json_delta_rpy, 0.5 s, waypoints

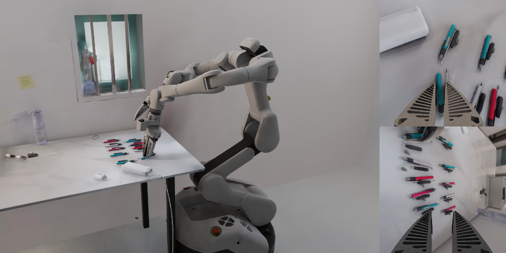R 583 -249 133, 67 0 -74, 74 0 67, 49. L 602 -12 18, 24 -1 -97, 37 -93 10, 19. Camera 975 1682 810, -32 -88 -34, -94 35 0

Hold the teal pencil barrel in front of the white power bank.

{"right": {"rotation": {"roll": -0.1, "pitch": 0.0, "yaw": 0.0}}, "left": {"position": {"x": 1.6, "y": 3.6, "z": -1.1}, "rotation": {"roll": 0.3, "pitch": -0.2, "yaw": 0.3}, "grip": 0.06}}
